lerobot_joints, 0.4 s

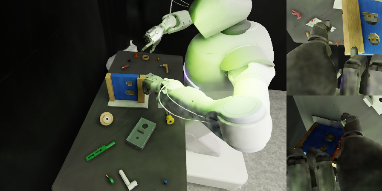R joints 145 -100 -57 127 -142 0 20, 399 -258 248, 58 3 -82, -63 -62 -47, 79, tips -62 -44 201, -61 -137 201, -29 -73 101, -9 -76 96, 11 -84 87. L joints 122 -65 -50 129 -106 -12 -13, 359 76 203, 24 -35 -91, 78 -49 39, 62, tips -53 61 199, -52 134 198, -23 80 98, -2 81 92, 15 86 84. Camera 364 727 826, 4 -70 -72, -100 -5 0
{"right_j1.pos": 145.3, "right_j2.pos": -100.4, "right_j3.pos": -56.9, "right_j4.pos": 126.6, "right_j5.pos": -141.7, "right_j6.pos": 0.2, "right_j7.pos": 19.6, "right_grip.pos": 85, "right_thumb_x.pos": -61.7, "right_thumb_y.pos": -43.8, "right_thumb_z.pos": 201.3, "right_index_x.pos": -60.7, "right_index_y.pos": -137.1, "right_index_z.pos": 200.7, "right_middle_x.pos": -29.1, "right_middle_y.pos": -73.4, "right_middle_z.pos": 100.8, "right_ring_x.pos": -8.9, "right_ring_y.pos": -76.5, "right_ring_z.pos": 95.9, "right_little_x.pos": 10.6, "right_little_y.pos": -84.5, "right_little_z.pos": 87.0, "left_j1.pos": 122.1, "left_j2.pos": -65.4, "left_j3.pos": -50.2, "left_j4.pos": 128.9, "left_j5.pos": -106.2, "left_j6.pos": -11.8, "left_j7.pos": -13.5, "left_grip.pos": 65, "left_thumb_x.pos": -52.7, "left_thumb_y.pos": 60.9, "left_thumb_z.pos": 198.8, "left_index_x.pos": -51.9, "left_index_y.pos": 134.1, "left_index_z.pos": 198.0, "left_middle_x.pos": -23.1, "left_middle_y.pos": 79.9, "left_middle_z.pos": 98.1, "left_ring_x.pos": -2.3, "left_ring_y.pos": 81.1, "left_ring_z.pos": 92.4, "left_little_x.pos": 14.9, "left_little_y.pos": 85.8, "left_little_z.pos": 84.0}

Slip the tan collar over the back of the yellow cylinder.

{"right_j1.pos": 144.3, "right_j2.pos": -103.5, "right_j3.pos": -55.6, "right_j4.pos": 124.5, "right_j5.pos": -139.4, "right_j6.pos": 1.2, "right_j7.pos": 20.7, "right_grip.pos": 87, "right_thumb_x.pos": -61.7, "right_thumb_y.pos": -43.9, "right_thumb_z.pos": 201.3, "right_index_x.pos": -60.7, "right_index_y.pos": -137.0, "right_index_z.pos": 200.7, "right_middle_x.pos": -29.1, "right_middle_y.pos": -73.4, "right_middle_z.pos": 100.7, "right_ring_x.pos": -8.9, "right_ring_y.pos": -76.5, "right_ring_z.pos": 95.9, "right_little_x.pos": 10.5, "right_little_y.pos": -84.5, "right_little_z.pos": 87.0, "left_j1.pos": 120.2, "left_j2.pos": -69.9, "left_j3.pos": -52.6, "left_j4.pos": 131.5, "left_j5.pos": -107.5, "left_j6.pos": -14.0, "left_j7.pos": -16.1, "left_grip.pos": 67, "left_thumb_x.pos": -52.6, "left_thumb_y.pos": 61.2, "left_thumb_z.pos": 198.7, "left_index_x.pos": -51.8, "left_index_y.pos": 133.7, "left_index_z.pos": 198.0, "left_middle_x.pos": -23.1, "left_middle_y.pos": 80.0, "left_middle_z.pos": 98.0, "left_ring_x.pos": -2.3, "left_ring_y.pos": 81.1, "left_ring_z.pos": 92.4, "left_little_x.pos": 14.9, "left_little_y.pos": 85.8, "left_little_z.pos": 84.0}
